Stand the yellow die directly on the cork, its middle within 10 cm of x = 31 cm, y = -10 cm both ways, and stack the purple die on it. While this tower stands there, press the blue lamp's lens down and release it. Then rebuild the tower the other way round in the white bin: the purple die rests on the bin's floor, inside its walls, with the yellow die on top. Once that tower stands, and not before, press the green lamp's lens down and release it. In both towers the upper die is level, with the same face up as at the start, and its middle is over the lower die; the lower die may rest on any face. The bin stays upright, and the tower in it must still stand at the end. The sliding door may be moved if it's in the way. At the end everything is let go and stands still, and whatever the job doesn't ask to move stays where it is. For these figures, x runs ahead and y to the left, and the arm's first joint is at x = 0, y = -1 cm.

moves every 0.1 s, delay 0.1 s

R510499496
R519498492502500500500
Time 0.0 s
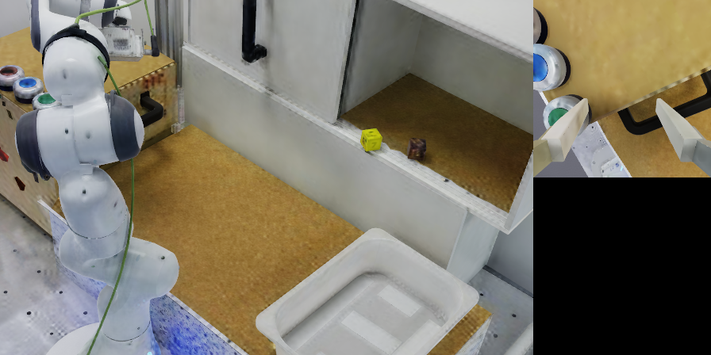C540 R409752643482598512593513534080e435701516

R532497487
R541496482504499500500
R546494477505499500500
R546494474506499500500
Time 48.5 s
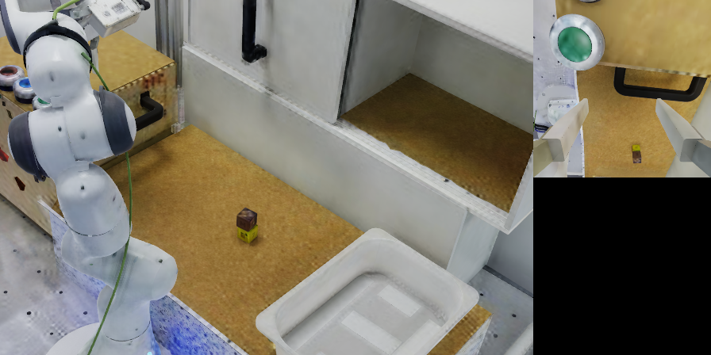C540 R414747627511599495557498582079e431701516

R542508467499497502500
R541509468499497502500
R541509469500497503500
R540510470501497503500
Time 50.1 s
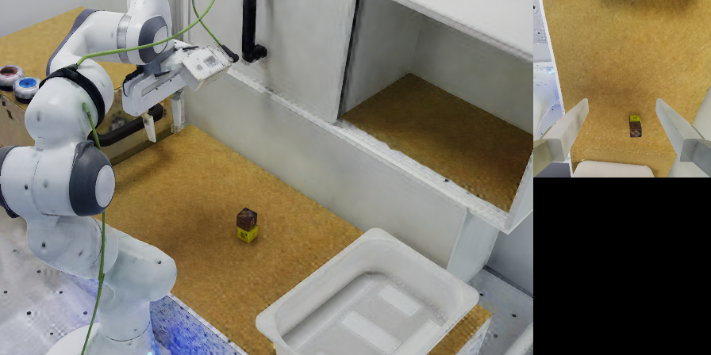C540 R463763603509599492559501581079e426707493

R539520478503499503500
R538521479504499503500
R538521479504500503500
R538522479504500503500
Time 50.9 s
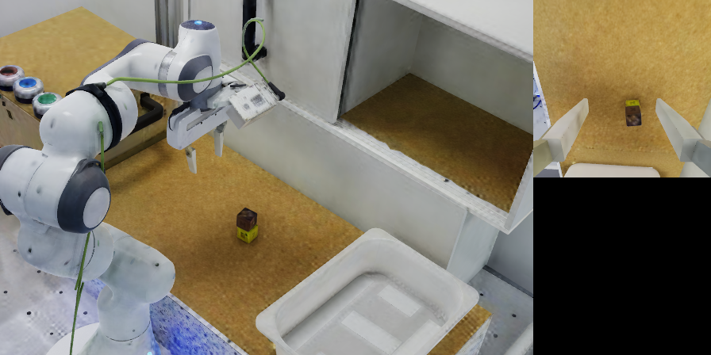C540 R488776591505600495564501577079e426708490

R537522481504499503500
R537523482503500503500
R535523483503500503500
R526518489502499503500
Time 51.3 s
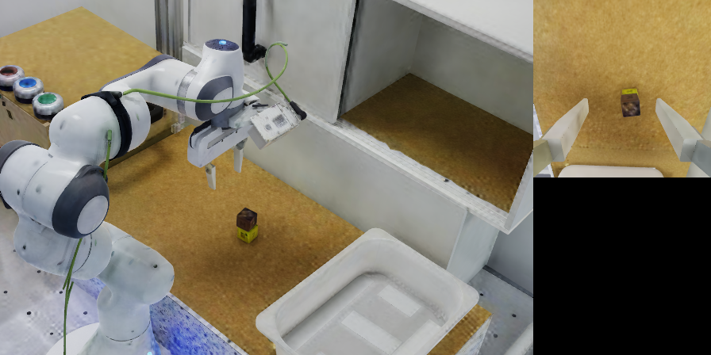C540 R498782586503600497565500576079e426708490

R521519492502499503500
R517518494502498502500
R515518495502498502500
R514517495502498502500
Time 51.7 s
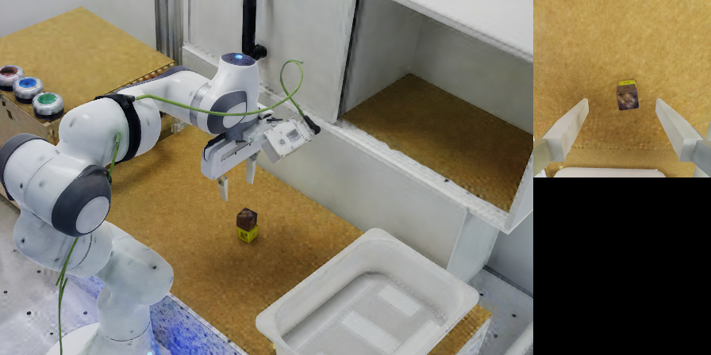C540 R505788582502600498566500575079e428707492

R511513496502498502500
R509511497501498502500
R507510498
R506510498
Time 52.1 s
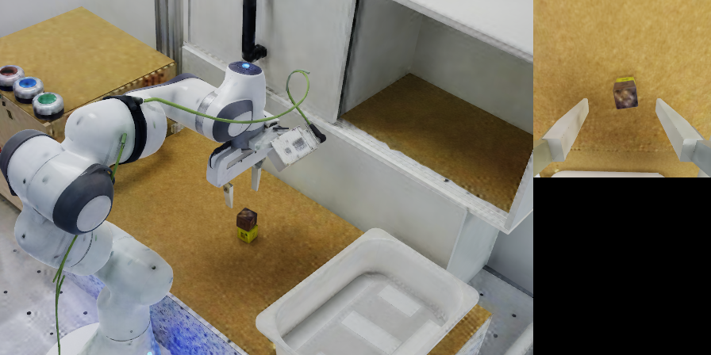C540 R507791581501600498567500574079e429706493

R506511498
R506512497502498501500
R506511497502498501500
R505508497502498501500
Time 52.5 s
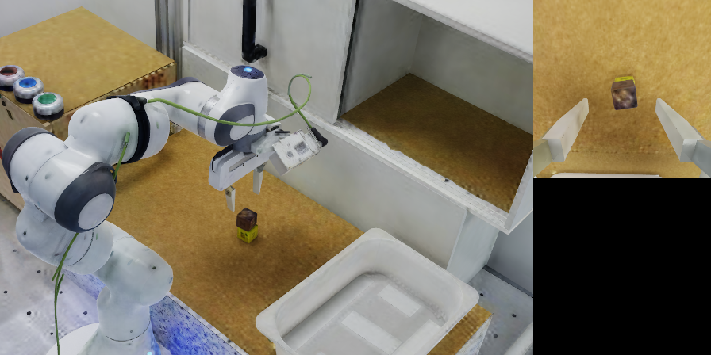C540 R508793581501600498567500574079e429706494

R504505498502498502500
R503503499501498502500
R502502500501498501500
R502502500501498501500
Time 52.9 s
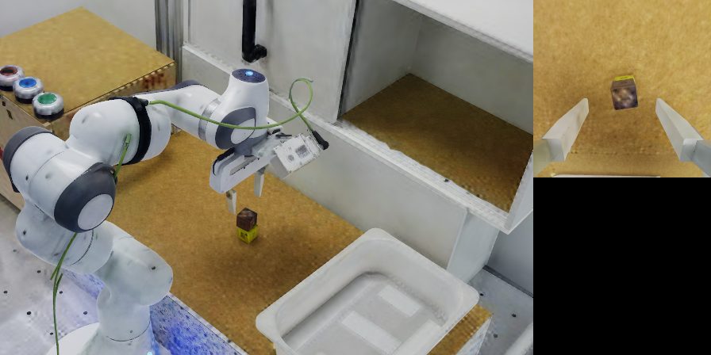C540 R509794581501600499567500574079e429706494

R502502500501498501500
R502502500
R501502500
hold
hold
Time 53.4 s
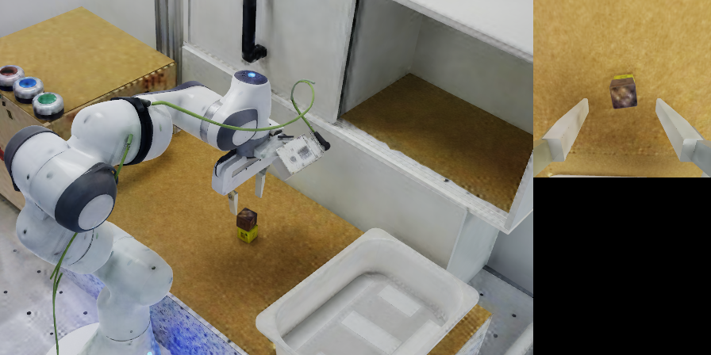C540 R509795580501600499566500575079e430706494

R498500501
R498500501
R498500501
R498500501
R498500501
R498499501
R499499501
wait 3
R501507500
R502515499501500501500
R502523499
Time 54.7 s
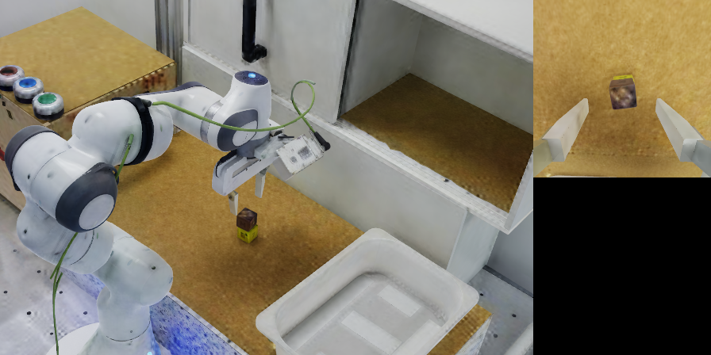C540 R509795581501600500566500575079e430706494

R502526498
R502524499
R502521500
R502516500
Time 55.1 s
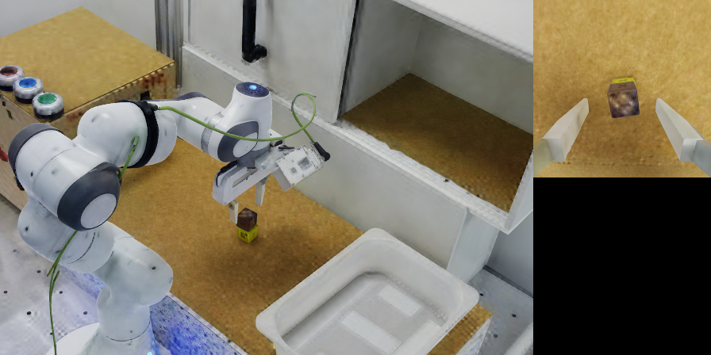C540 R510802580500600501566500575079e431705495

R502514500
R502510500
R502509499
R502510499
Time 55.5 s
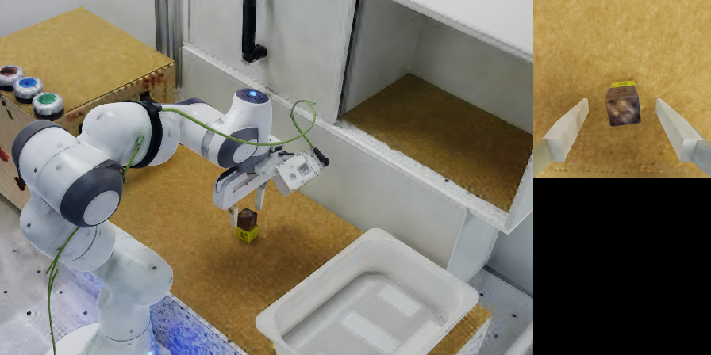C540 R510805580500600501566500575079e432705496

R502510499
R502510499
R502507499
R503505499
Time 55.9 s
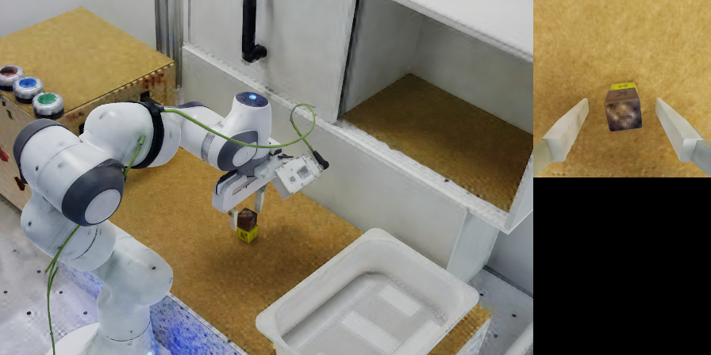C540 R509807580500600501566500575079e433704497

R503503499
R503502499
R503502499
R503502499
R502502499
R502501499
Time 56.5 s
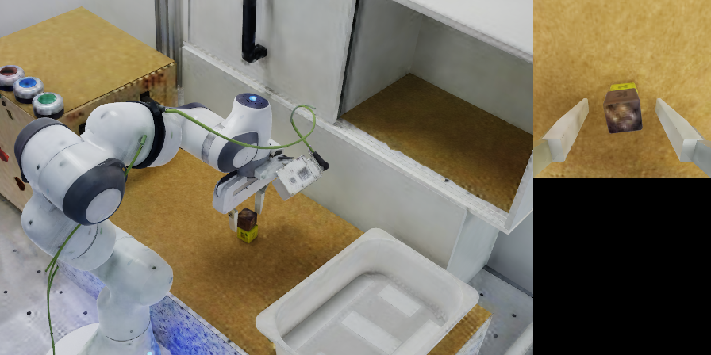C540 R510808580499600501566500575079e433704497

R502501499
R502500499
R502499499
R502499499
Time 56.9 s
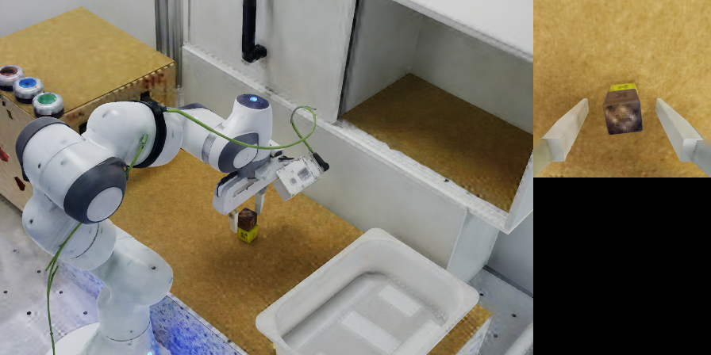C540 R510809580499600500565500576079e434704497

R502499499
hold
hold
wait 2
R500499500500501500460
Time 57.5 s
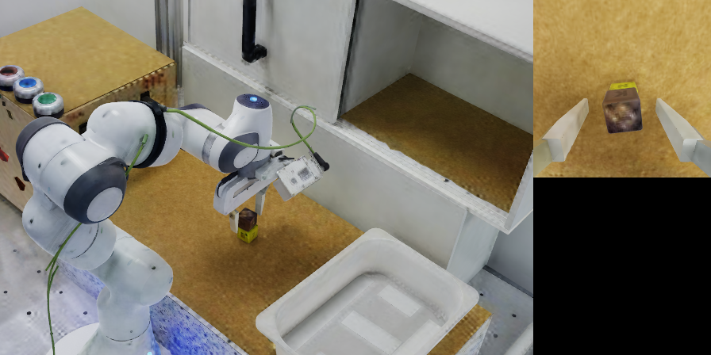C540 R510808580500600500565500576079e434704497

R500499500500501500460
R500499500500501500460
R500500499500501500460
R500500499500501500463
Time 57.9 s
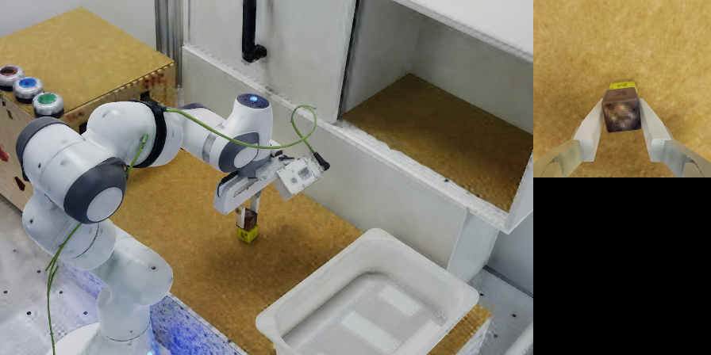C540 R510808580500600500565500576038e434704497

R499500500500501500463
R499500500500500500463
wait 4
R499493500
R499486500
R500473499
R500461497
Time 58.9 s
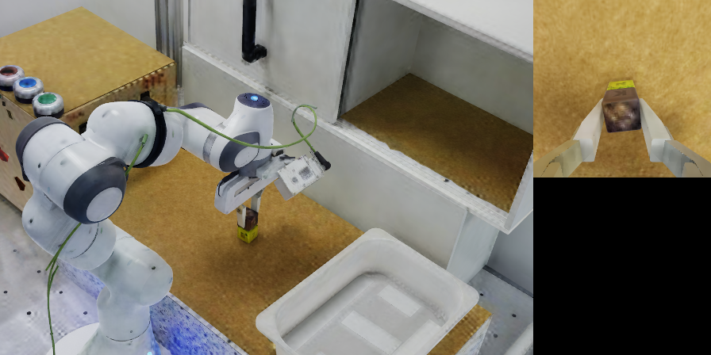C540 R511807580500600500566500575038e433704497

R505455489
R509453483
R517461473
R523470466500500501490
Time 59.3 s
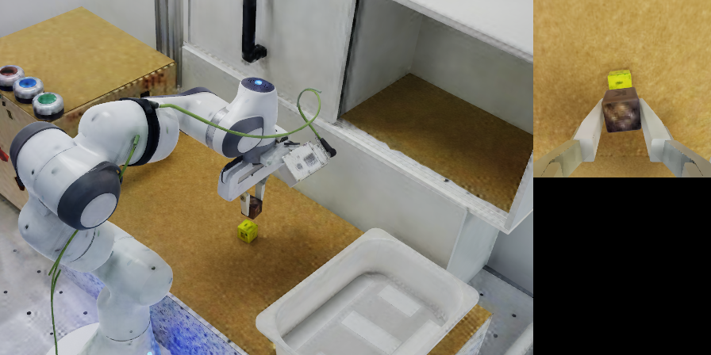C540 R513796579501600500567499575038e431705495

R527479461
R528484459
R527486460
R527486461
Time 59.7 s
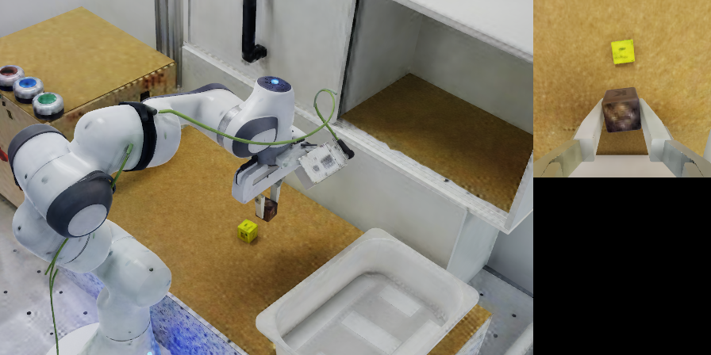C540 R522790569501600501568499573038e430706493

R527487462
R528488462499498501490
R529489462
R529491462
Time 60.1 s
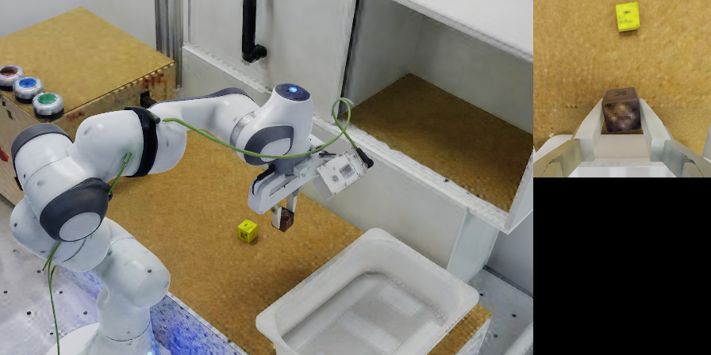C540 R532786556502600502568498573038e430706492

R530493462499499502490
R531494462498499502490
R532496462498499503490
R532497462498499503490
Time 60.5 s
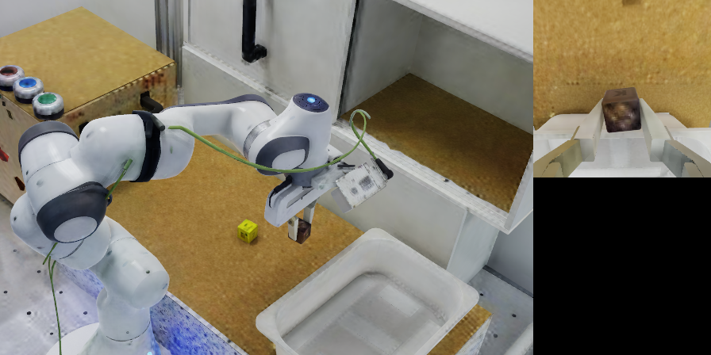C540 R540784546502600502569497572038e431706493

R533498462498499503490
R533499462498498502490
R533499463498498502490
R534500463498498502490
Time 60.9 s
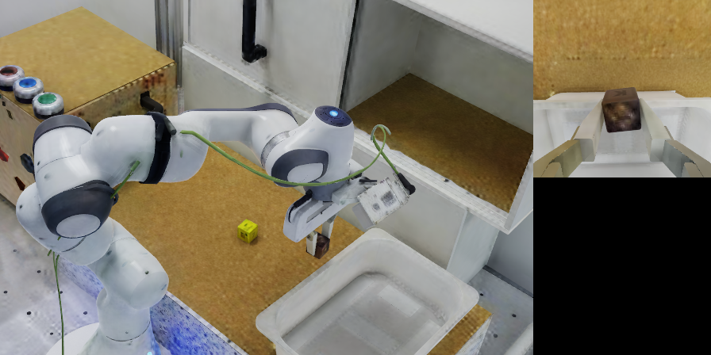C540 R549784535502600502570498572038e435705495

R534502463
R535504463
R536508464
R537511466499499501490
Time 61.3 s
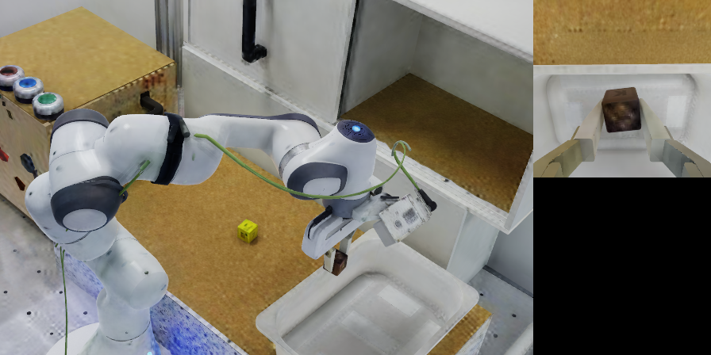C540 R557784524501600501570499572038e440703498

R536517468
R535522471
R531529477
R528535481
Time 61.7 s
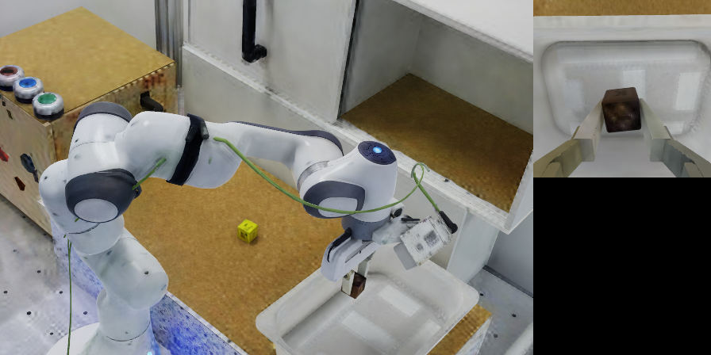C540 R567789511501600499570500571038e449702503

R522541488
R518545493
R512534498
R508533502
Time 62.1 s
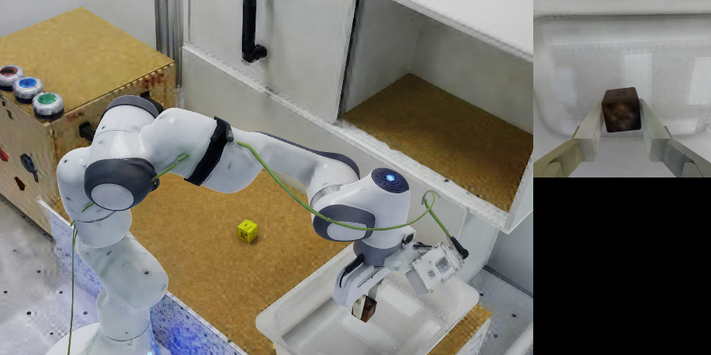C540 R571799506500600499570501571038e456701508

R505530504
R503529505503499500490
R502522505503499500490
R501520505503499499490
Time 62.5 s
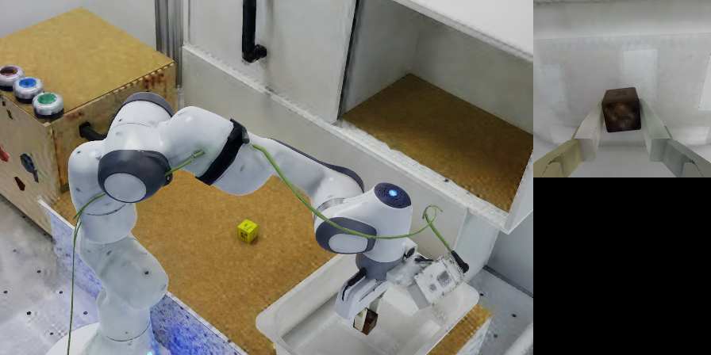C540 R573807506499600498570502571038e461702512

R501517506503499499490
R501516506503499499490
R500514506503499500490
R500513506503499500490
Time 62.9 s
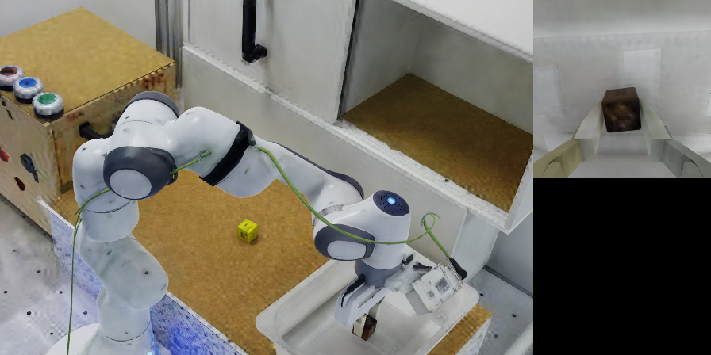C540 R573811506499600498570502571038e463702514

R500513506503499499490
R501513505503499499490
R500512505503499499490
R500512505503499500490
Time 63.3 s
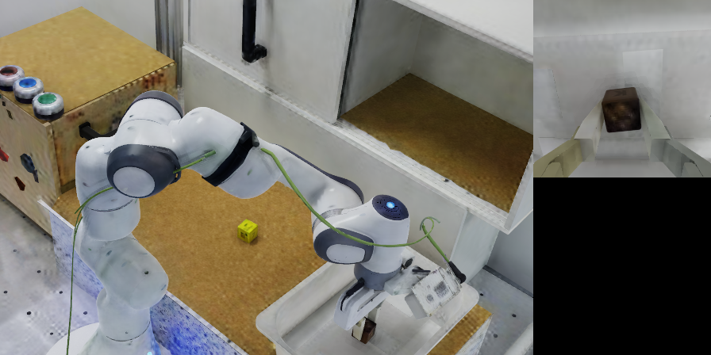C540 R573814506500600498570502571038e464702515

R500509505503499500490
R500507505503499499490
R501505505503499499490
R500504505503499499490
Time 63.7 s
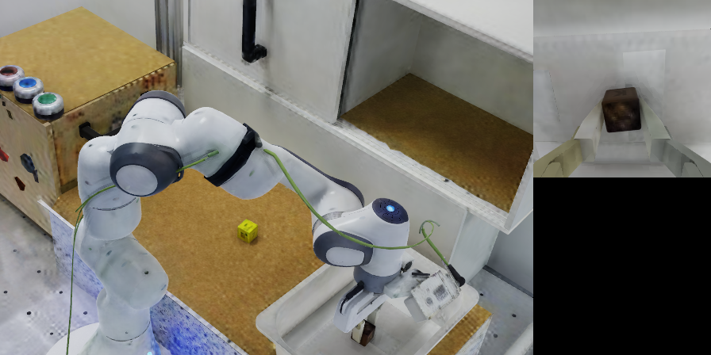C540 R573816506499600498570502571038e465702516

R500503505503499499490
R500503505503499499490
R500503505
R499502504
